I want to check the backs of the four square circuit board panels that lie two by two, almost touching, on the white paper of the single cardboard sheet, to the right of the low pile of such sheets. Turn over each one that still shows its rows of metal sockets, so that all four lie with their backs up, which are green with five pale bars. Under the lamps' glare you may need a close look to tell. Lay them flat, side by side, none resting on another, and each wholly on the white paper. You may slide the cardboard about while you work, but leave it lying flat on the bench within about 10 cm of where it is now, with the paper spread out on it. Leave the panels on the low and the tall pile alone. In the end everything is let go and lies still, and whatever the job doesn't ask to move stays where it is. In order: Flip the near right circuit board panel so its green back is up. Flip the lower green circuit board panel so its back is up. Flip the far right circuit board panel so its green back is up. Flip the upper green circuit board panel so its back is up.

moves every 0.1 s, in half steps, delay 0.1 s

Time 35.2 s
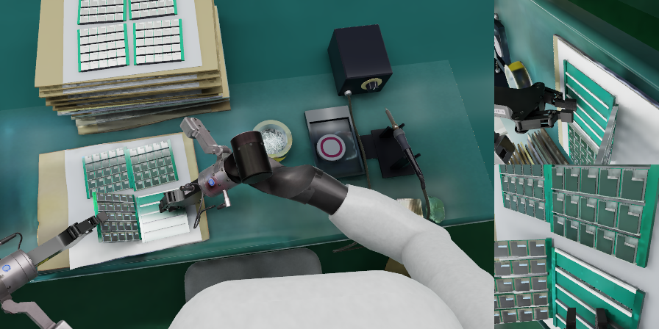C572 R454698291430569480566573519016e571658267 L426683284561550561446583485022e397614173

R507518493 L490526497495500511493
R507518493 L490526497497500508494
R507518495 L490522497
R507518493 L492516499
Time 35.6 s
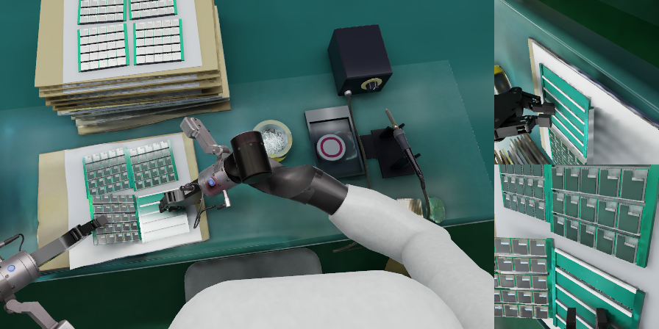C572 R454698291430569480566573519016e571658267 L425688283557555560441579483013e396614174

R507518493 L496508501498500502487
R507518493 L498504500500500502487
R507518493 L498502500500500502494
R507518493 L498500500500500500495e495494505
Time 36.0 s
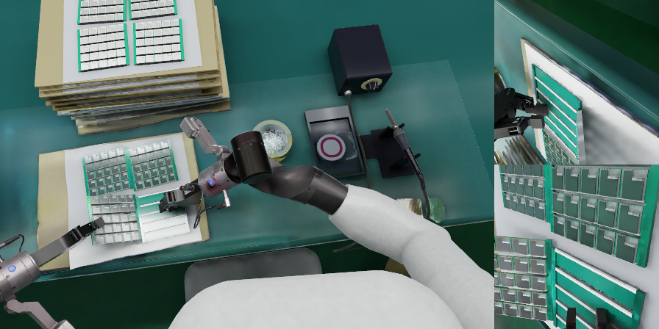C572 R454698291430569481566573519016e571658267 L424689283557556560441579483005e396614175

R507518493 L498500500500500500495
R507518493 L498502500500500502495
R507518493 L492488499
R507518493 L488472496
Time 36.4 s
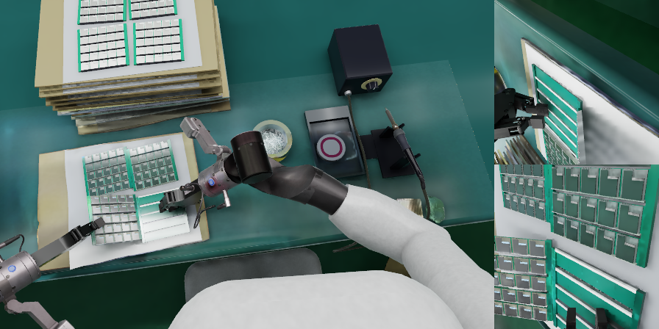C572 R454698291430569481566573519016e571658267 L424689283557556560441579483005e395614174

R507518493 L490456497
R507518493 L492450499
R507518493 L496468499
R507518493 L498490500
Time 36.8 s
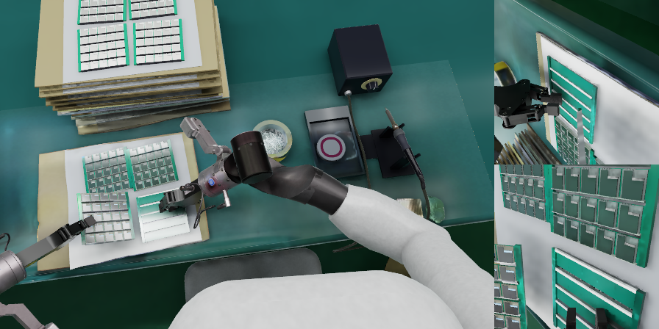C572 R454698291430569481566573519016e571658267 L422681283557556560440579483005e397612172

R507518493
R507518493
R507518493
R507518493
R507518493
R507518493
R507512495 L500500500473476472495
R504506497 L500500500449450445495
R502502498 L498504498438442436495
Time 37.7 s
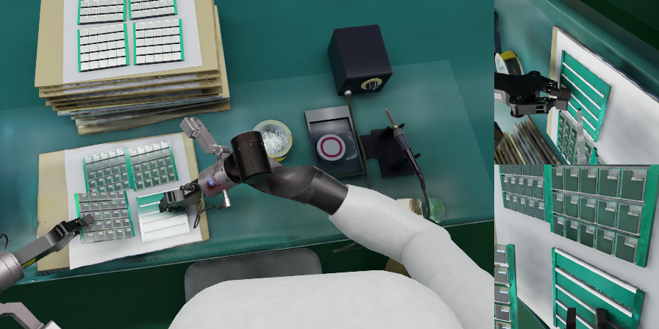C572 R455698291430569480566572519016e571658267 L422680283557555561453583469005e397611172

R500498500 L499506494430438431495
R500490498 L499508492425434426495
R498482498 L501510490419430421495
R496474498 L504510488418428417495e505504495
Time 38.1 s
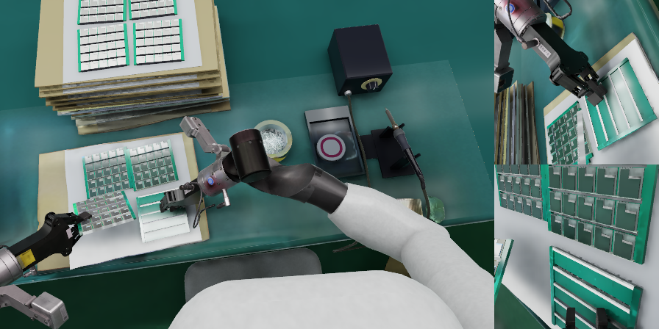C572 R455697291432571480568571519018e571657268 L421679284556555562506572431005e394605174

R498470500 L505508489418428417495e514524486
R498480500533470510500 L511498495426430418495e516530482
R500492502564438518500 L508494499435436427495
R503502494570426519500e528448562 L502498500440440436495
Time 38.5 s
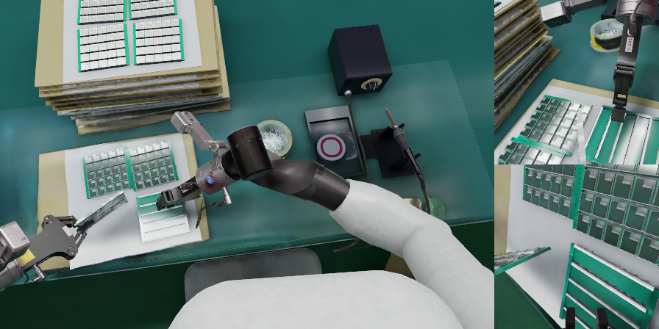C572 R454693292431570482560569540018e572655271 L421681283557556560568507427005e395607173

R503502494570426519500e534424581 L500500500441442440495e516530488
R506504499578420518500e531408587 L498500502441442440495e520540486
R508504497584416519500e522402581 L499496506443442438495
R511504495584416519500e511406570 L499498504443442438495
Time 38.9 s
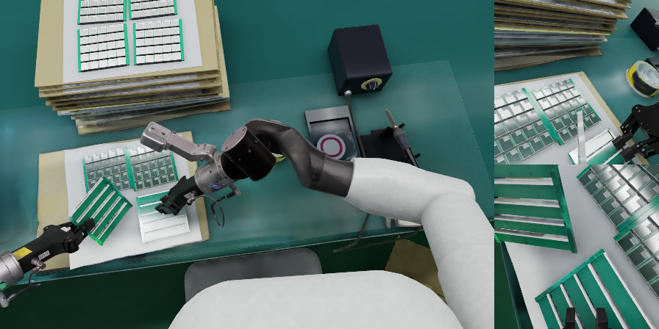C572 R453692291429568483517540590018e577643283 L422681282558556559580446473005e398612171

R513506496579420516500 L498500502441442438495
R508504499575426516500 L498504500463454457495
R506504499573428515500 L498508498485466478495
R504504497572426517500 L503510494490468483495
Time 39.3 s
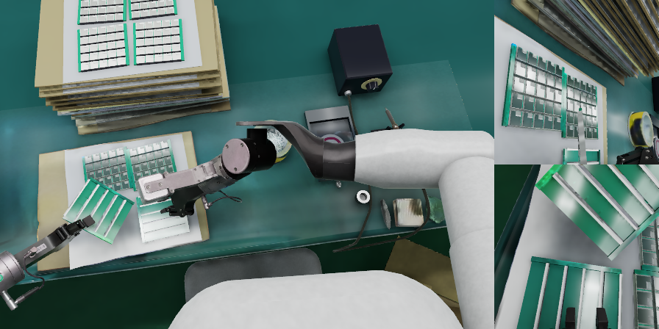C572 R454692291429568482461482590018e578627294 L422681282556555562555419522005e402618169

R502504496572426517500 L505510493490468481495
R506506499575426516500 L505512491490468481495e528496471
R504504501574428518500 L503514490490468483495e528496473
R502504500572426519500 L505516489490468483495
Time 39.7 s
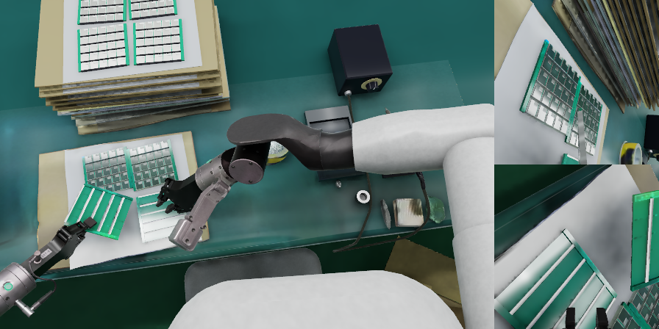C572 R455692291429568481430437535018e575618298 L422683281547552571536415538005e408619163

R502504498572426517500 L505514491490468481495
R500504512546462502500 L505514491488468480495
R499504522519494490500 L505514491490468481495
R497502524514504488506 L507516491490468481495
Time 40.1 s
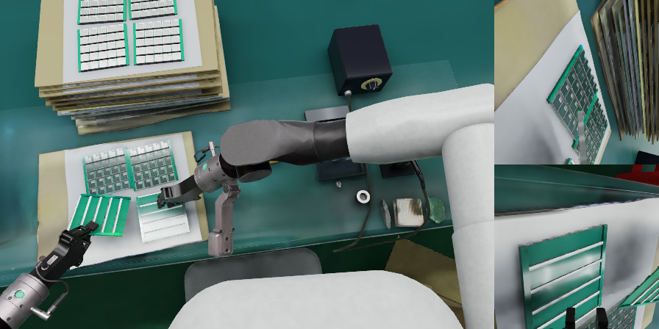C572 R455693292431571483432429481018e571610301 L422685280537551577514415550005e415619158

R499502526514504486506 L505518491490468481495e553524479
R497502524512504485507 L507522493490472483495e557530483
R497502526512504487500e478492501 L504524497492472483495
R498502516507502493500 L504514501497484490495
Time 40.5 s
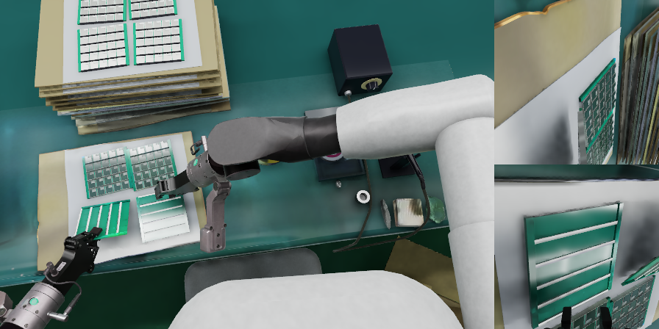C572 R455693297438578492425438477025e567607302 L423689278526553581491418557005e424622154

R496500518509504493500 L504506501499494496514
R497500524512504487500 L500500502500498500505e522518499
R495498526514504486506 L501506492498500500511e529518496
R494500528514506488506 L500508486496500499506
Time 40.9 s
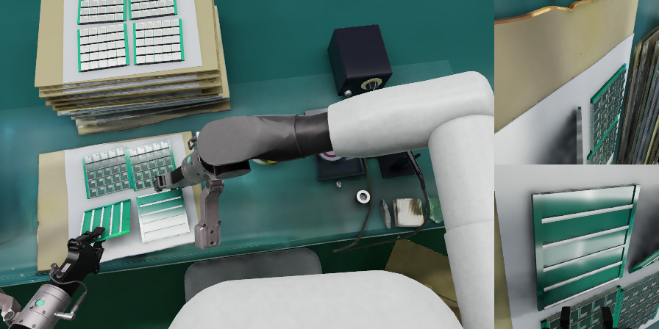C572 R455694302444583499420445475027e564606302 L424691278524554581486419558012e427625153

R495500526512504487507 L500514482492500499505
R496502528512504485500 L503520480490500497500
R496502528514506486505e474502497 L504520482490500497500e516508498
R497502526514506488500e476506497 L502522482490500499500e518512498
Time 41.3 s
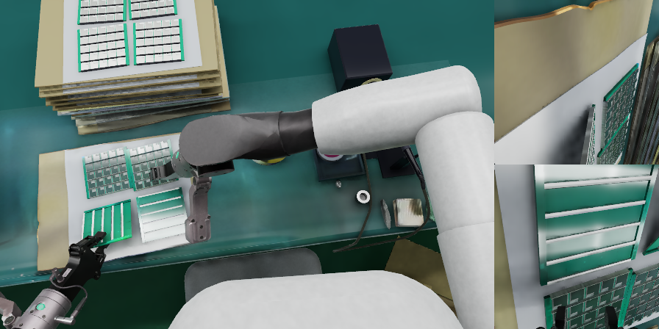C572 R454693308452587509414456474034e558603302 L425693274525557578485423562017e430625153

R493502523511504489505 L500520488494498499500
R495502526512504487500 L500520486
R496500528514504486505 L504514484
R499500526512504485500 L504506482
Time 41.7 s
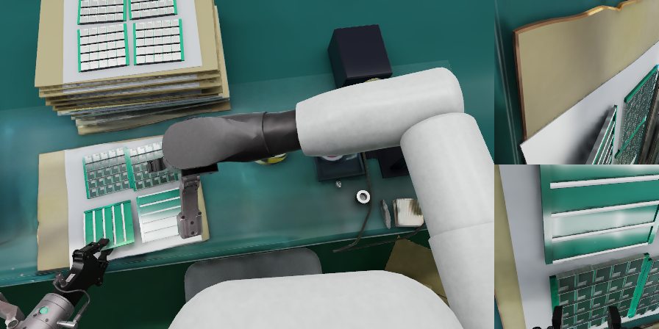C572 R453694313460590518410466473040e553603301 L425696272525560576485425564017e432626152

R498500516507504491500e484516496 L504504486e527506495
R498502516507504493500e491522495 L502502488e529510496
R496506512507504493500 L501498492
R496502514507502493500 L501500490
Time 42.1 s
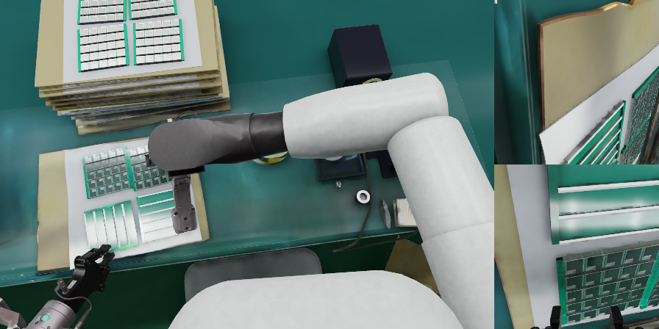C572 R453694317467591525407474474042e549604300 L426697269525560576484425564017e436626151

R497502506505500495500 L501496490
R501502504 L501490492
Re504520499 L501488494e519502496
Re508524499 L501490494e520506499
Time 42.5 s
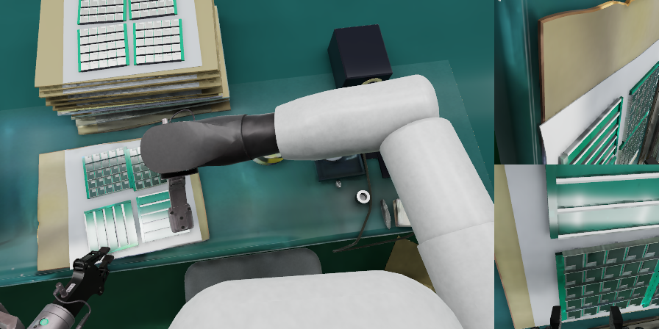C572 R453693319470591528406477473042e546605300 L426696267525560576484425564017e438625150

R501504496 L498494500
L500492502
L500492500
L500492500
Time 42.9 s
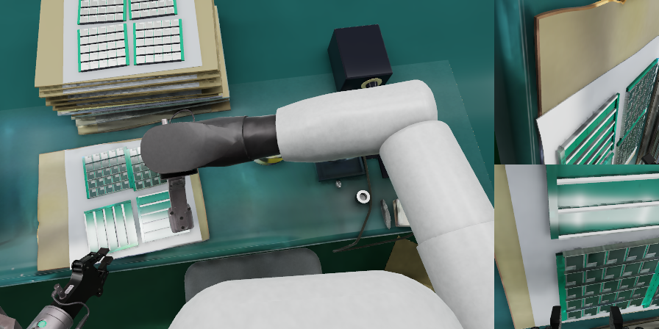C572 R453694318470591527406477474042e547607299 L426694267525560576484425564017e440625150

Re508522499 L498494498e514508502
Re508524497 L498492498e516510502
R500504498 L498490502
L500490502
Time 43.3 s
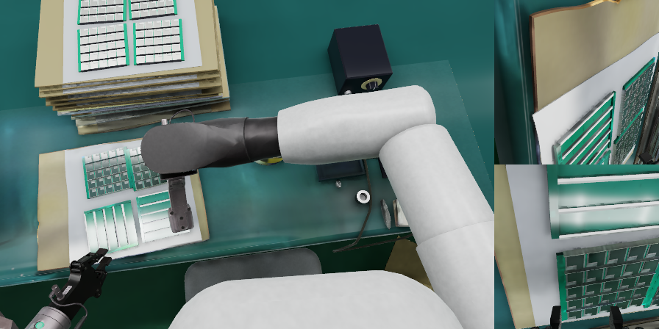C572 R453694319470591527406478474042e548609299 L426692267525560576484425565017e442625150

L500492502
L500494500
L500494498
L500492498e512506502
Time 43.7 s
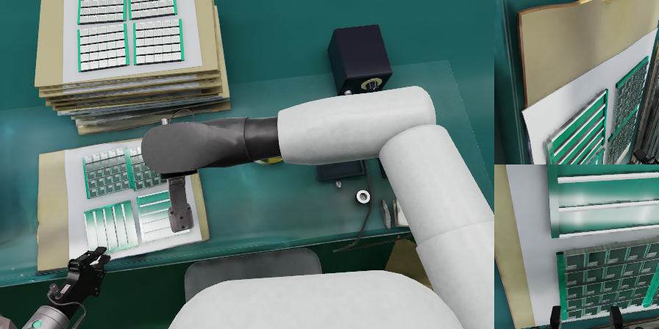C572 R453694319470591528406478474042e548610299 L426690267525560576484425564017e442625149

Re506514499 L498496498e514510502
Re506514499 L498498502510526534500
L500500502522554567500
L501496504527562576500
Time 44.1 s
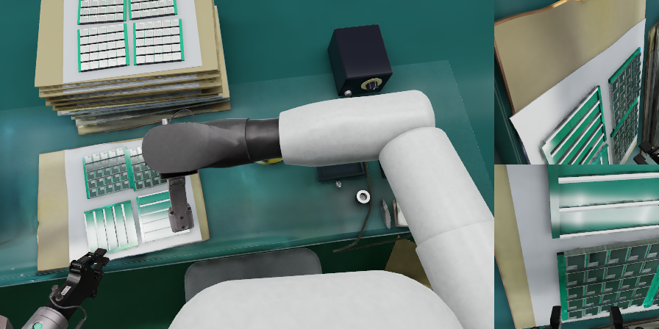C572 R453694319470591528406478474042e548612299 L426690266525561575507422562017e444626150

L499496504528564578500
L502496502530570584500e455464490
L506500499529576590500e435444488
L515502496527580590500e433440491
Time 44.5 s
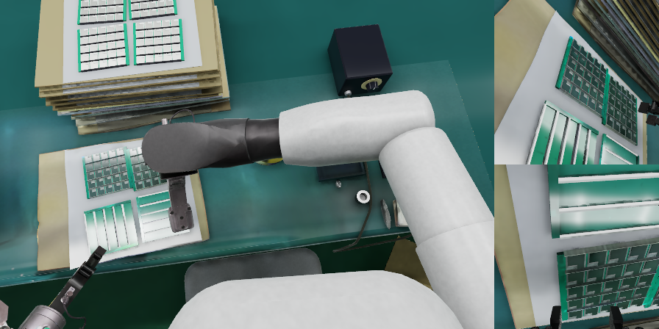C572 R453694319470591528406478474042e548612299 L424689268523560576568434532017e442625149

L515502494527578588500e444448495
L513502494514542546500
L507504495501510508500
hold
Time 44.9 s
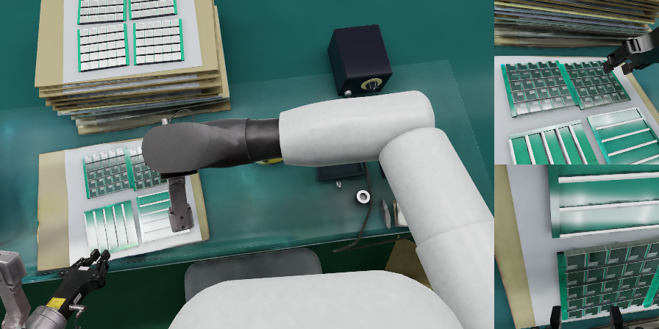C572 R453694319470591528406478474042e548612299 L425689267525561575595472491017e433617148

hold
L503504506500502500500e496506503
L516508520502508498500e482522512
L527512540506518497500e464542528
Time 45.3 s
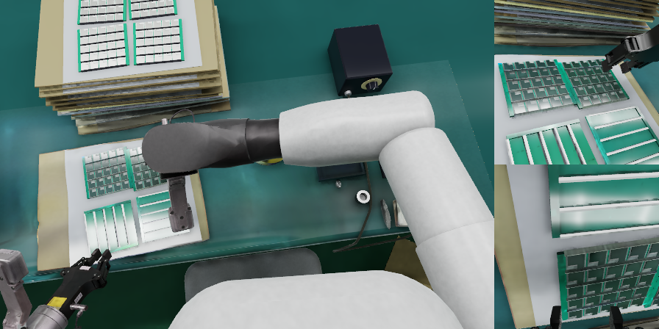C572 R453694319470591528406478474042e548612299 L426690268527561575595471490017e432618150

L539516557509528495500e444560545
L541520572508534497500e429568566
L540520582508540503500e419570582
L530520584507544509500e413560600
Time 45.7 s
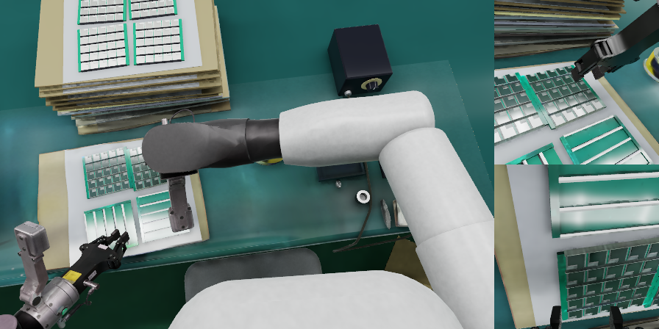C572 R453694319470591528406478474042e548612299 L434693279543557570590470469017e421628159

L513516584504544515500e409546611
L489514583501542522500e413526616
L464506580500538528500e417506616
L438500575498530532500e426486609
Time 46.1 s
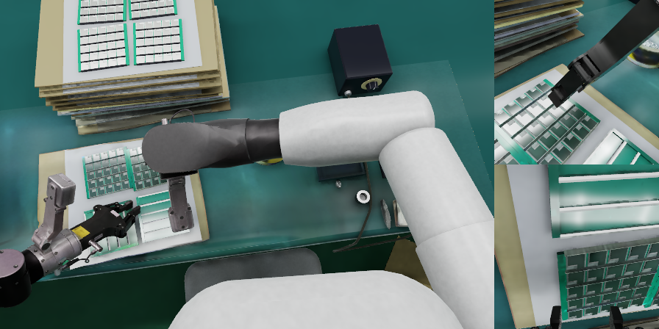C572 R453694319470591528406478474042e548612299 L436697294556562555579480442017e404636180

L419492568498524532500e436472595
L410484559496518532500e447464580
L409478549496510530500e460462561
L425476537499504522500e471466541
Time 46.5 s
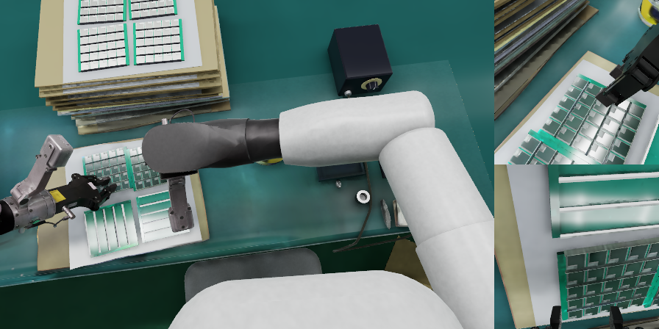C572 R453694319470591528406478474042e548612299 L421696306549575545572494431017e392631198

L451484522500502514500e483476524
L479494507499500506500e493490509
L494498501
hold
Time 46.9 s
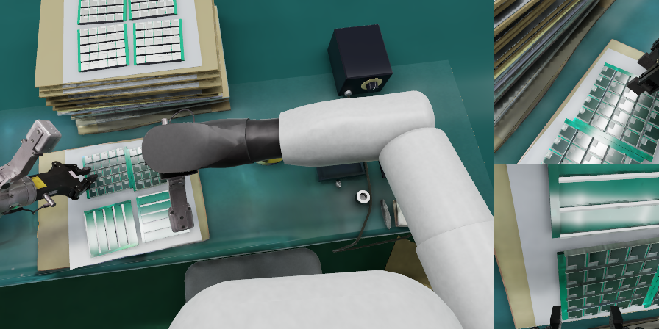C572 R453694319470591528406478474042e548612299 L413693310544579544571500430017e388627202

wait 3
R500506500 L500508502
R502514500500500498500 L500514502
R500512498 L502512500
R499512496 L502510502
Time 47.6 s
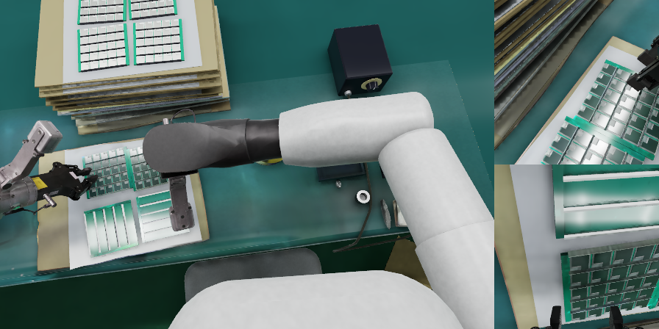C572 R453695319471592528406478474042e548612299 L412695310543579543571499430017e389628203

R498514498500500498500 L502512502
R500514498 L502512502
R499512496 L500512502
R498514498500498498500 L500512502
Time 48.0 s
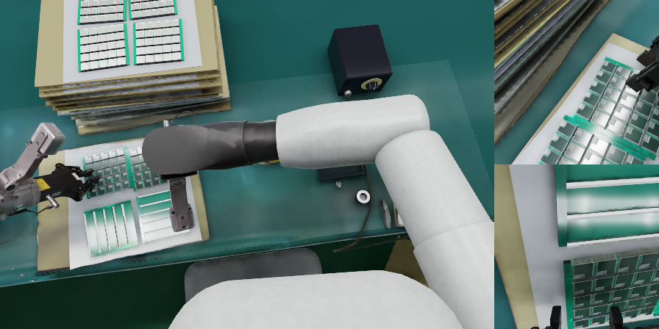C572 R454697320472592528406479475042e547613298 L413697310543579543571499430017e389628203

R499514496 L502512502
R499510496e497516496 L502508502
R499504496e499516496 L500506502
R499502496 L500508502
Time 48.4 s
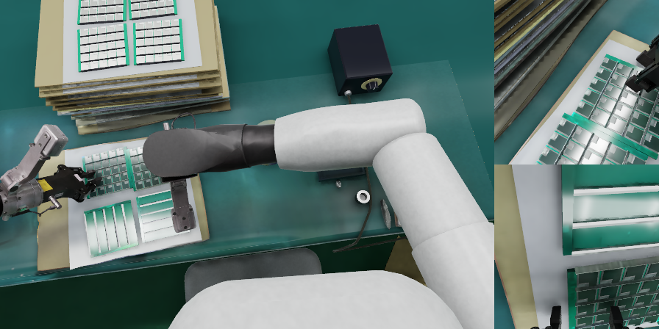C572 R454699319473592528406480473042e547615298 L413698309544579543571499430017e389629203

L500510502
L502510502
L500510502
L500508500
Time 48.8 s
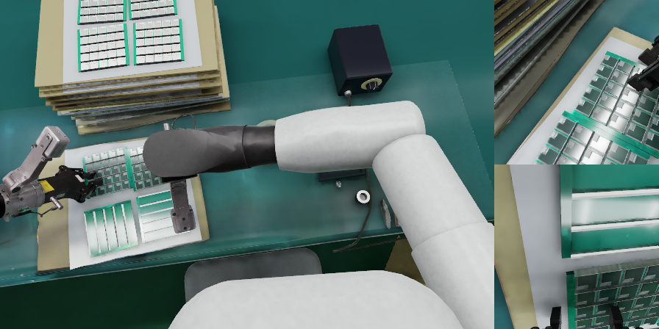C572 R454700319473592528406480474042e547616298 L413700310543579543571499430017e390630203

L498510498
L498510498
L499512496
L499514494
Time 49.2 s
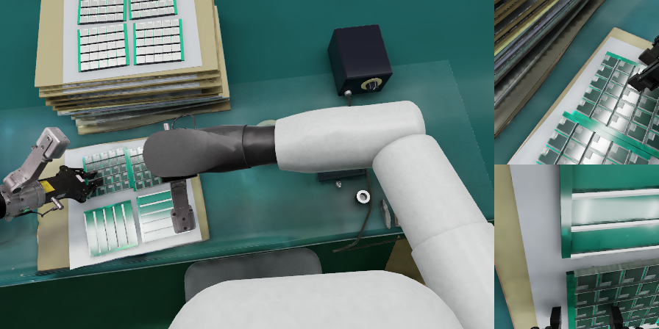C572 R454700319473592528406480474042e547616298 L413700310544578544571500429017e390630203

L499516494
L499516494
L499516494
L499516494
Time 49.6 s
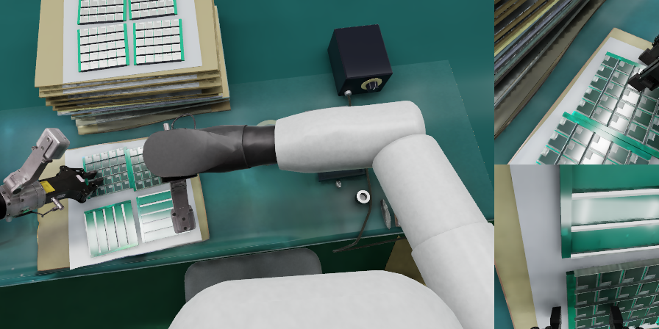C572 R454700319473592528406480474042e547616298 L413701310544578544571500429017e390631203

L499514494
L499514494
L499514494
L499514492
L499514494
L499516494
R496500499 L499516492
R494498497 L499514492
R493498495 L499514494
R493500495 L499516494
R492500497 L499516492
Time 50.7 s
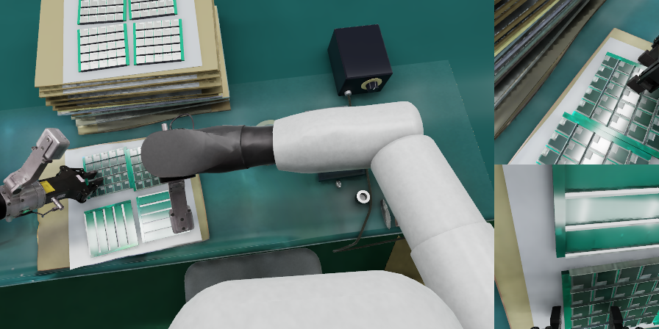C572 R453699319473592528406480474042e546616297 L413701310544578545571500429017e390631203

R492500497 L499514492
R493500495 L499514494
R491500495 L499516494
R489500495 L499516492
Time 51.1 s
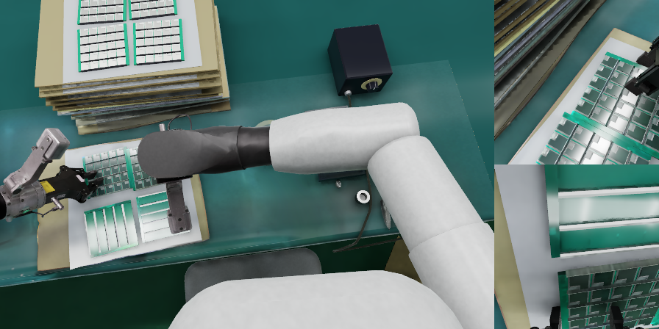C572 R452700319473592528405481474043e545616297 L413701310544578545571500429017e390631203

R500500500 L499514492
R500500500500500500500 L499514492
L499516492
L499516492
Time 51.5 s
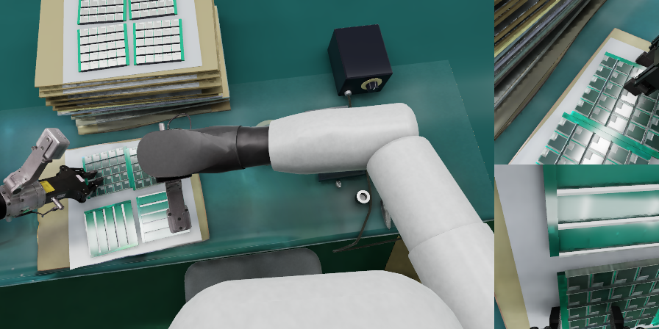C572 R452700319473592529405481474043e545616297 L413701310544578545571500429017e390631203

L499514492
L499514492
R498502498 L499516492
L499516492
R494502497 L499514492
R490502497 L499514492
R491500495 L499516492
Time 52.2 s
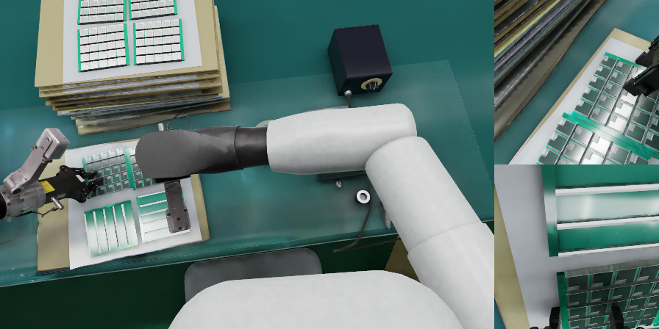C572 R452700320474592529405482474043e544616297 L413701310544578545571500430017e390631203

R491498493 L499516492
R493488493497498510500 L499516492
R495478493494498517500 L499516492
R493470493493498523500 L499516492
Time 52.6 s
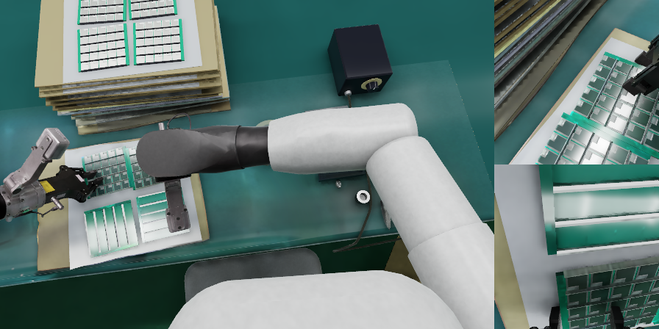C572 R451699320472592528406479475044e546616297 L413701310544578545571501430017e390631203

R491468495493498523500e550514506 L499516492
R489466495493498523500e546516504 L499514492
R489468493493498525500 L499516492
R487468492492498527500 L499516492
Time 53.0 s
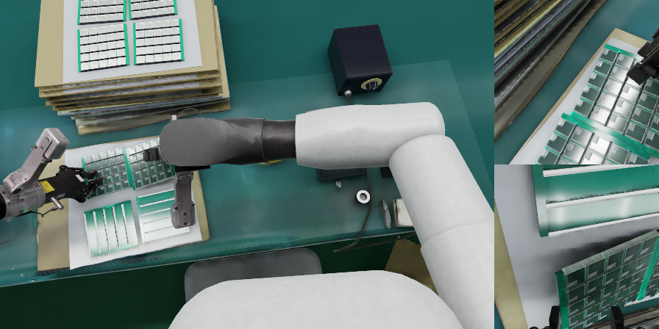C572 R451694320459588524410464476044e555618298 L413701310544578545571501430017e390631203

R487468490492500527500 L499516492
R485468490492498529500 L501514490
R485468488492498529500 L501514490
R484468486492498529500 L501516490
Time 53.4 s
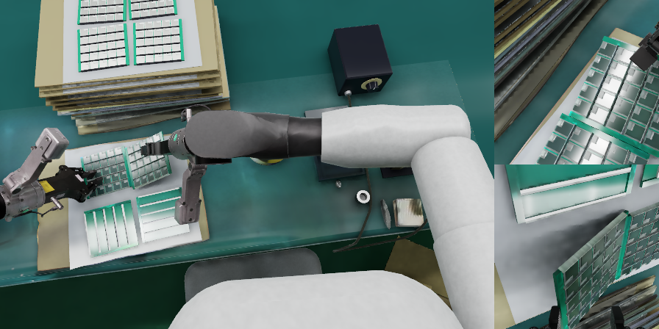C572 R450688320444580521418448478044e564620298 L413701310544578545571501430017e390631203

R484470484492498529500 L501516490
R482472484492500531500 L501514490
R482474482492500531500 L501514490
R482478480494500531500 L503516490
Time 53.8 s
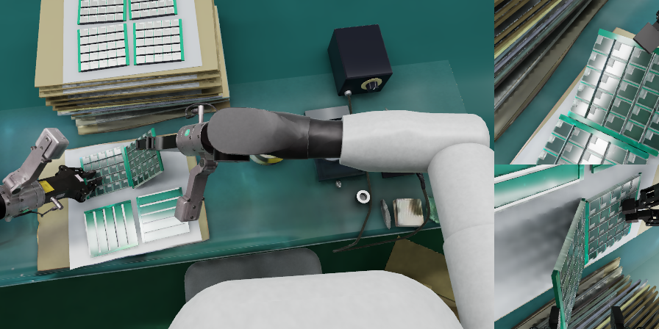C572 R447681320428567519430431481044e572623297 L412701310543578545571501430016e390631203

R482482480494502530500 L503516490
R482490480492504527500 L503514490
R482492480492502527500 L503514490
R482502480493502523500 L503516490
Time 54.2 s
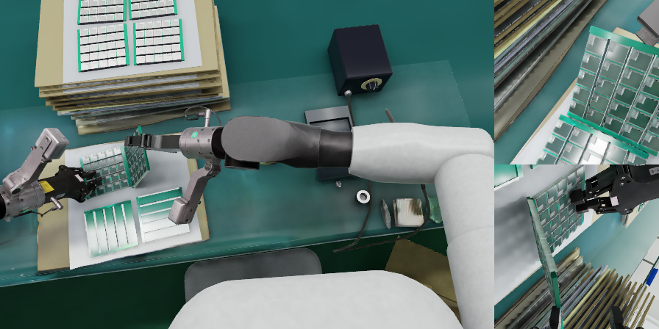C572 R442675318415549520448416484043e576628294 L412701310543578545571501430016e390631203

R482506486494504519500 L503516490
R492512497497504508494 L503514490
R502522500500500498494 L503514490
R509526505503500492490 L503516490
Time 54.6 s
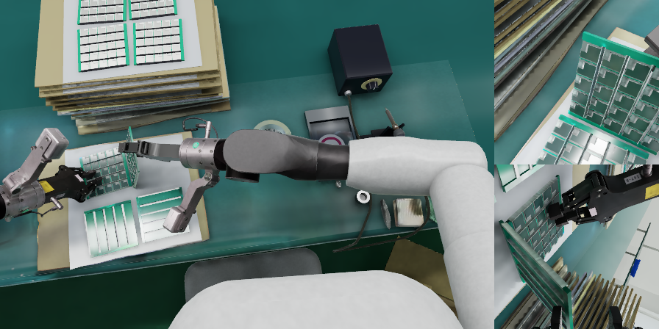C572 R440676316411541519457411488040e576633291 L412701310543578545571501430016e390631203

R514528504503500490493 L503516490
R514526504504500488490 L503516490
R515524506504500486493 L503514490
R513524508504500486489 L503514490
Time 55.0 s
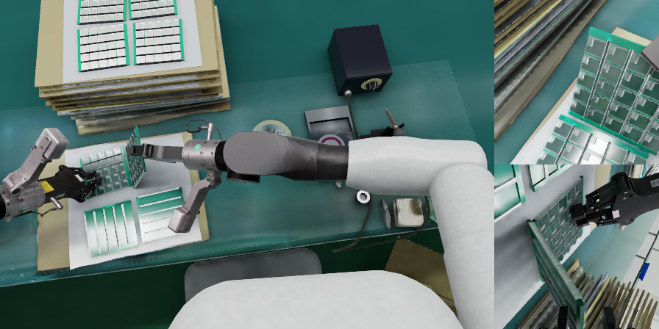C572 R442681316414546520451414486028e576633292 L412701310543578545571501430016e390631203

R511524505504500488493 L503516490
R511524505505500489490 L503516490
R511526505506500487493 L503514490
R511524505503500492494 L503514490
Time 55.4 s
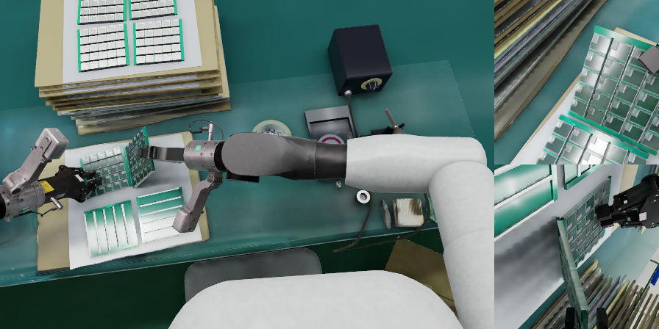C572 R444685317418553521444419484017e575632292 L412701310543578545571501430016e390631203

R511522505 L503516490
R509518505500500498486 L503516490
R508512503501500496487 L503516490
R504504502500500498495 L503516490
